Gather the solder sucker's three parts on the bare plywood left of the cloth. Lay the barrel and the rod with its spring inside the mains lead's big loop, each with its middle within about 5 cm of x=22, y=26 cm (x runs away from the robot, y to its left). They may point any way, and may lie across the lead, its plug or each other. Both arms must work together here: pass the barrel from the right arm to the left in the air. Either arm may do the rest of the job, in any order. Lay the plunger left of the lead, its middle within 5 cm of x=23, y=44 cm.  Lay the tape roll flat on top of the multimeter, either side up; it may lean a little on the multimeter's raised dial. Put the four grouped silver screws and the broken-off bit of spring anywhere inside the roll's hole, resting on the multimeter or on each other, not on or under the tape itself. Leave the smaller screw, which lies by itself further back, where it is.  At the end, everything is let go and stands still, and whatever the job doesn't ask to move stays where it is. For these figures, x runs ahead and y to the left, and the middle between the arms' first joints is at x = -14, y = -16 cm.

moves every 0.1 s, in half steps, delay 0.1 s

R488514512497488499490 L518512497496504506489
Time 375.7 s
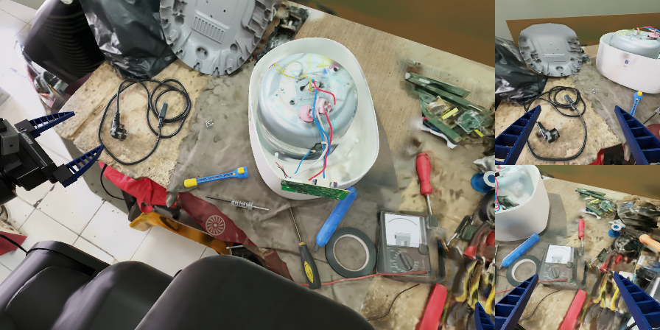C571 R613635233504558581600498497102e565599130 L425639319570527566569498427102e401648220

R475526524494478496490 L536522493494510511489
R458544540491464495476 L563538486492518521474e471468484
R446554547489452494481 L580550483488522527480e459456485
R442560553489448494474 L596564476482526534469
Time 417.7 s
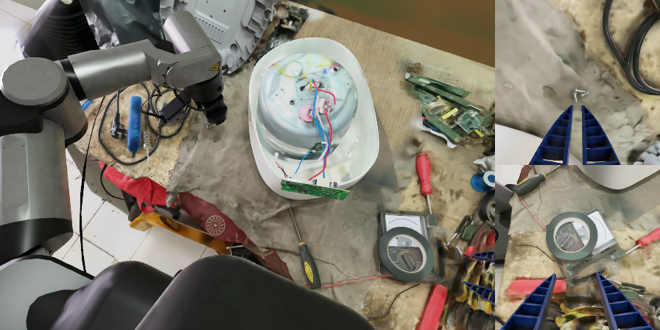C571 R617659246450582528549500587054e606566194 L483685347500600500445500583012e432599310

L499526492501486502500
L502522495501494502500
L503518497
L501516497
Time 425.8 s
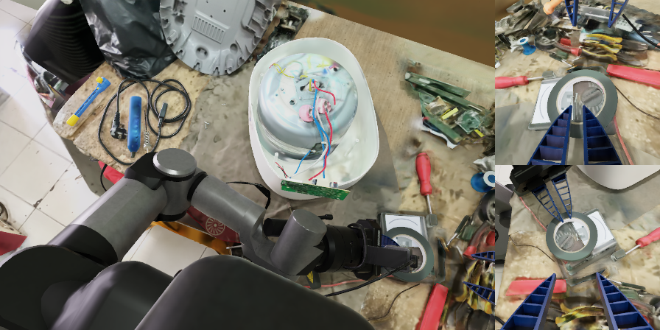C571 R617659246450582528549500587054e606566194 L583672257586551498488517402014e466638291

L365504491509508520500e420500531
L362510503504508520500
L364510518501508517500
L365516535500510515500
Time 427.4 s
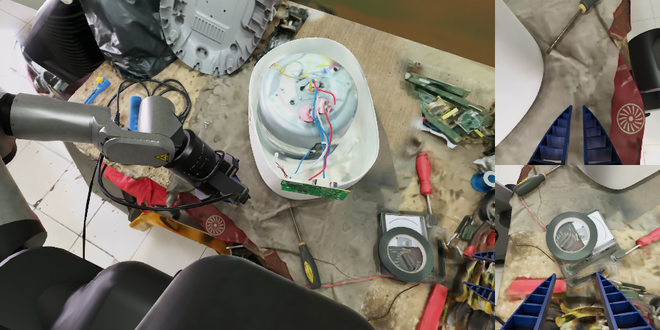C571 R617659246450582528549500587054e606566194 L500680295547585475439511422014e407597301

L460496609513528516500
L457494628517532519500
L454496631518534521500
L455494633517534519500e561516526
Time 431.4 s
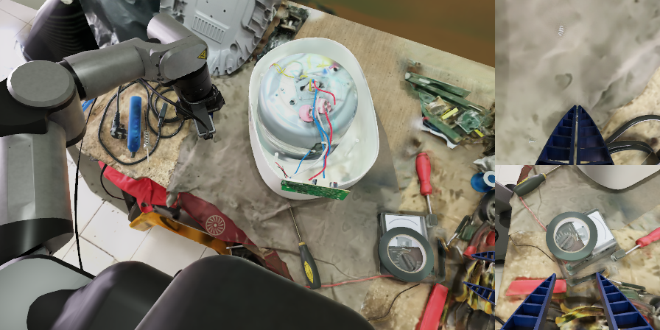C571 R617659246450582528549500587054e606566194 L478688344505599484405499468002e432599310

L501466506
L502480506
L502492504
hold
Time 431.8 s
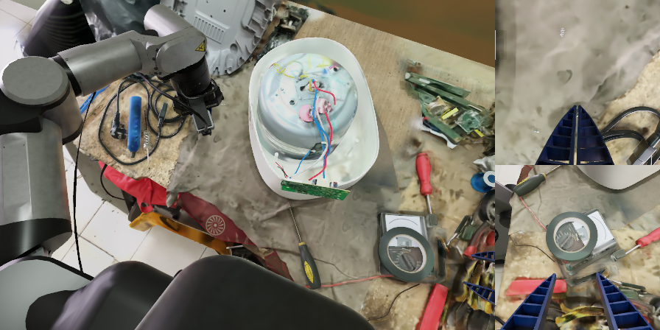C571 R617659246450582528549500587054e606566194 L478684345505599484405500467002e431597309

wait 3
L508496479499496498499
L514496457498490496499
L524496424498480494499
L528496399496472495499
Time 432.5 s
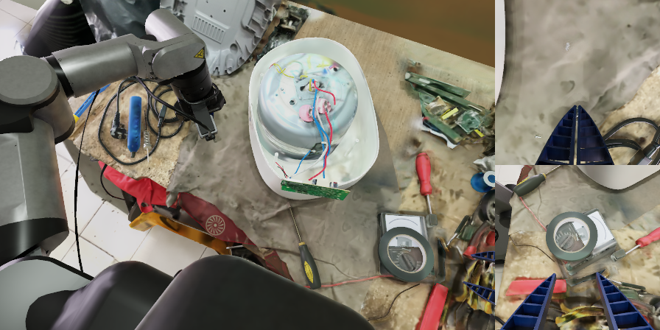C571 R617659246450582528549500587054e606566194 L481683337509598484409502459002e426595308

L535496376495470493499
L538496366497468493499
L541496362497468493499
L546494365497468493499
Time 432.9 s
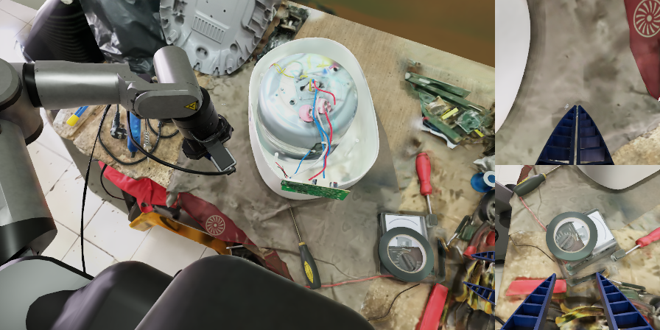C571 R617659246450582528549500587054e606566194 L489682311518597485423504436002e419592306

L548494379497472493499
L546494391497476493499e516518506
L540496415498482494499e521524508
L532496434498488496499
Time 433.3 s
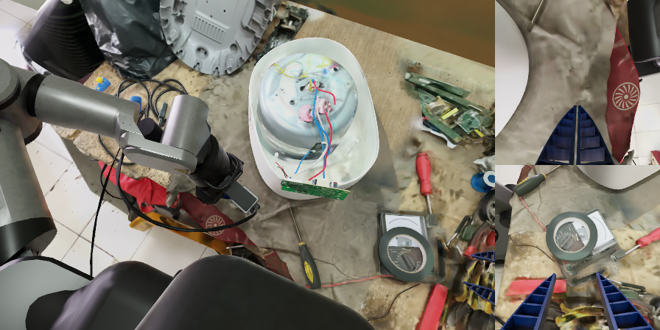C571 R617659246450582528549500587054e606566194 L499681289525596487438506422002e420592307

L536496438498484496499
L546494430497484493499
L573490416497482488499
L594488409497476484499
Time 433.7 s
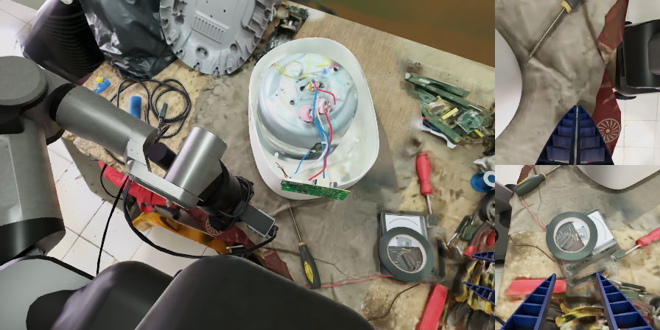C571 R617659246450582528549500587054e606566194 L508680276531595490451507413002e430599309

L616482415498482479499e608576503
L627482430497486477499e610580492
L634482437495484474499
L635482444497486473499
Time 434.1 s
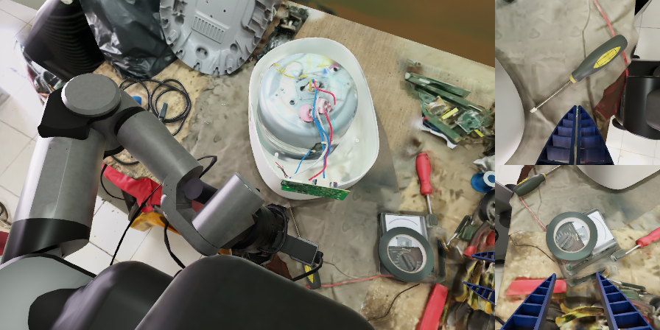C571 R617659246450582528549500587054e606566194 L534677262547588495465513407002e451610308

L636484452495488474499
L637484460494488472499
L640486476493490464499
L642488486491492458499e532576453
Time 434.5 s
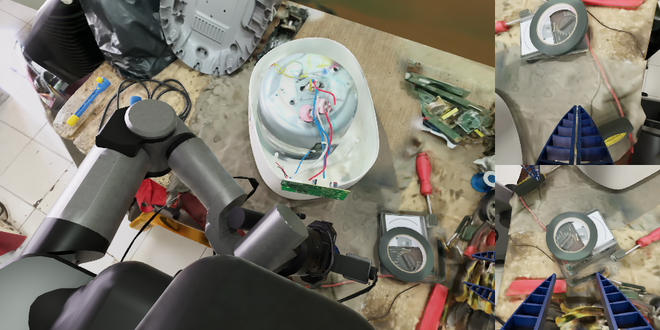C571 R617659246450582528549500587054e606566194 L563672255567575497476517404002e467621301

L635496505488492457499e513584451
L636496511486496454499
L607514515491496465499
L580530509495498478499
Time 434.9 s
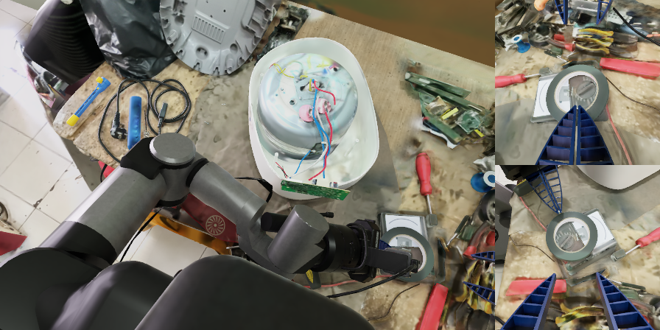C571 R617659246450582528549500587054e606566194 L589672258586551495485517403002e471633292

L548536499496500491499
L523538497e510526472
L508522494e503518481
L505506496
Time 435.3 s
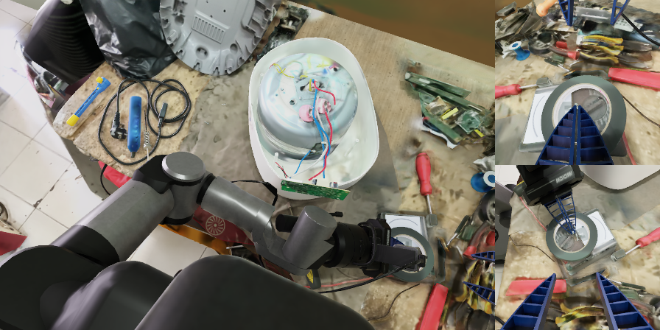C571 R617659246450582528549500587054e606566194 L596678258588548494485516402002e473638287

L504498498
hold
L500498496
L500498496
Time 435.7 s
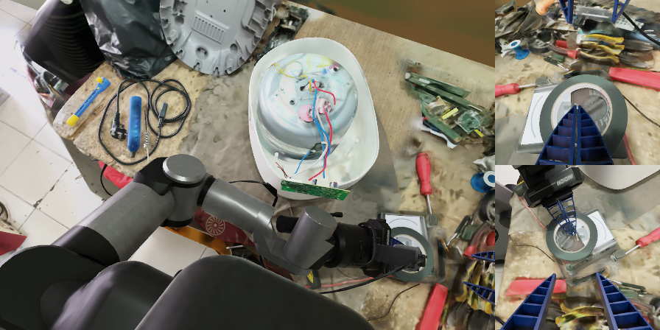C571 R617659246450582528549500587054e606566194 L596678258588547495485516402002e474639286

hold
hold
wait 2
L500500500499500498514
L500500500499500498514
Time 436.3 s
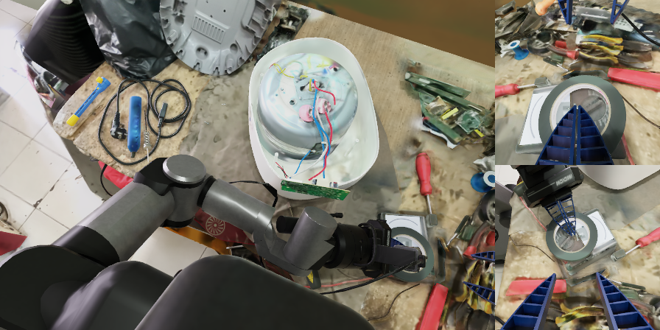C571 R617659246450582528549500587054e606566194 L596678257588547494485516402005e474639286

L500500500500500500510
hold
hold
hold
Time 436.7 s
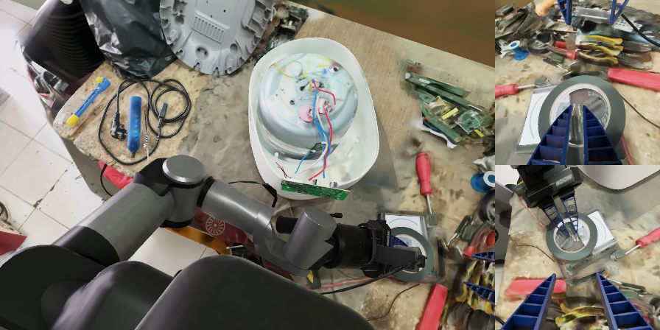C571 R617659246450582528549500587054e606566194 L596678257588547494485515402015e472639287

hold
L485480500
L472460501
L433466501503500507500
L396482497506500515500
L371498495508502518500
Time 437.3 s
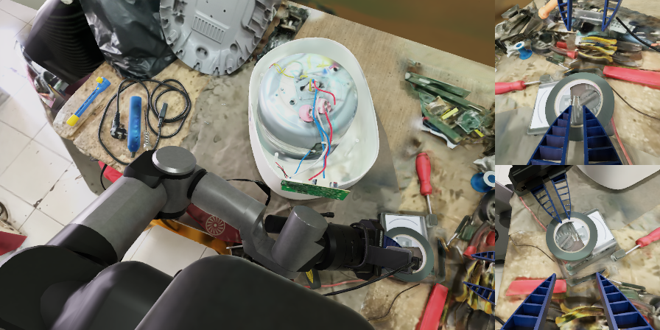C571 R617659246450582528549500587054e606566194 L580671256585553495484518403015e463638292

L362508494509502520500e419508524
L359516507504504520500e402508521
L362516514499506518500
L363518536501508517500
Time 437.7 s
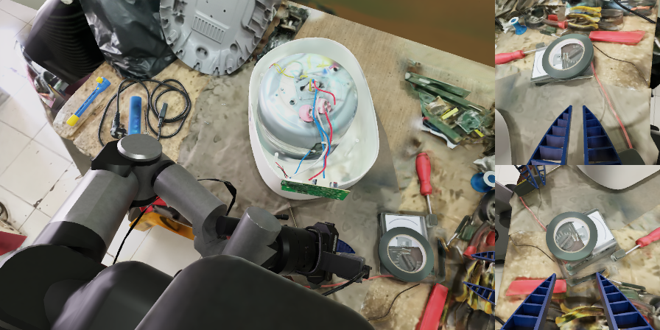C571 R617659246450582528549500587054e606566194 L555673257578563494479518404015e447635297

L365518541498510516500
L365520550496510515500e351442508
L366520554496510515500e353430492
L374520566496506515500
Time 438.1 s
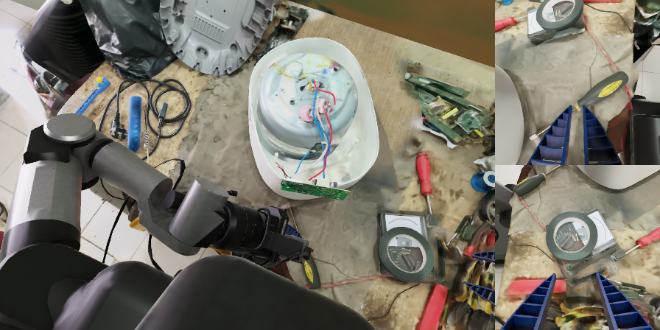C571 R617659246450582528549500587054e606566194 L528677265570570486468513406015e422621301

L381516578498506516500
L397512595501506517500
L411510606503504518500
L440504593504502514500e472452486
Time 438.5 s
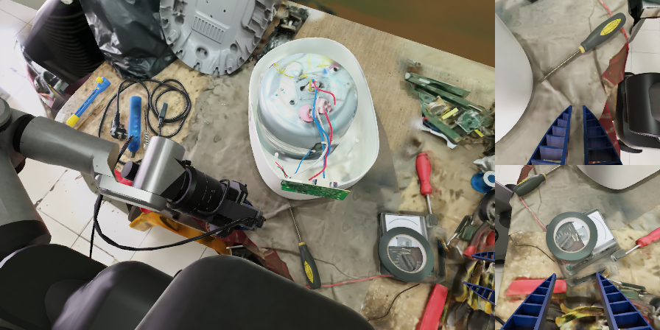C571 R617659246450582528549500587054e606566194 L507679282560577481460509409015e405603299

L459502577502500510500e484482489
L470502566500500509500
L469504568502500510500
L463500590503502512500
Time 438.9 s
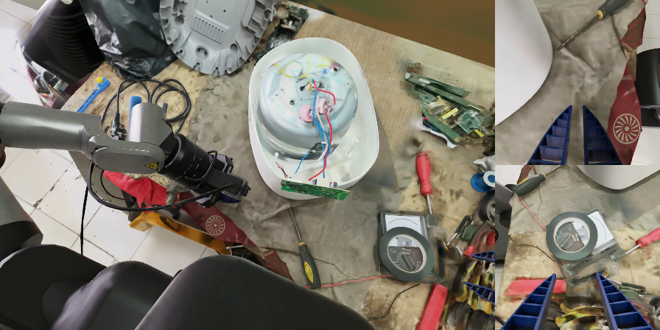C571 R617659246450582528549500587054e606566194 L500680295554582481458506410015e402598298

L453500612505502515500
L449498629505502517500
L449498629505504515500
L448498632505504515500e536526522
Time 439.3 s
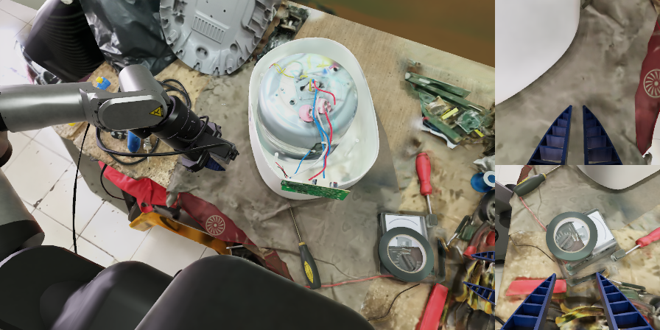C571 R617659246450582528549500587054e606566194 L489680319543588481454504411015e406598300

L445500631503504518500e548530525
L452502621503504516500
L456500615504502514500
L471512578504500509500
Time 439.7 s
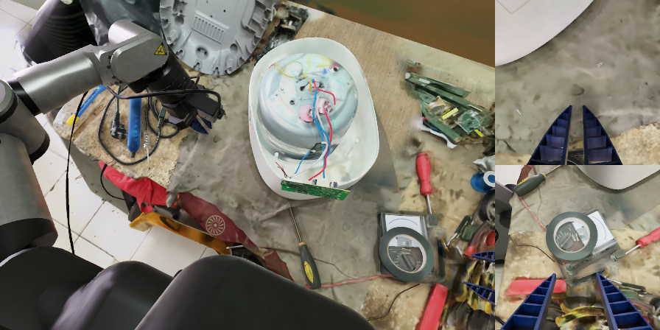C571 R617659246450582528549500587054e606566194 L478681346532593483450501413015e416603305

L482528543502500506500
L491524515
L496508506
hold
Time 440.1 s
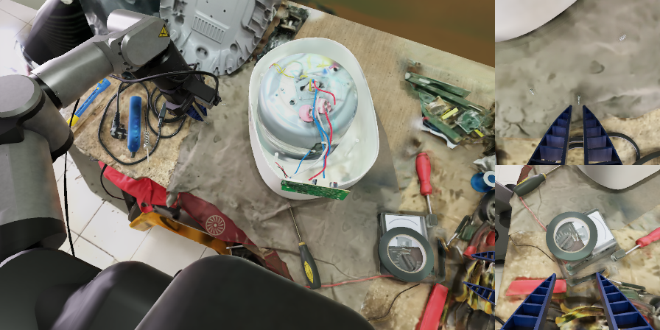C571 R617659246450582528549500587054e606566194 L476684349530594483450500413015e421604307

hold
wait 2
L509512492
L521522484
L519526483
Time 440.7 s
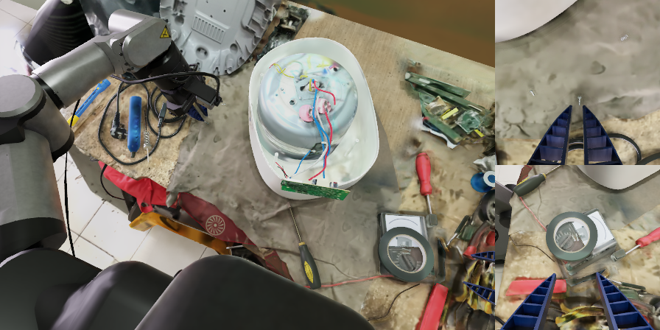C571 R617659246450582528549500587054e606566194 L478685348530594483450501414015e422605307

L507526491
L498522496
L499520498
L497512499
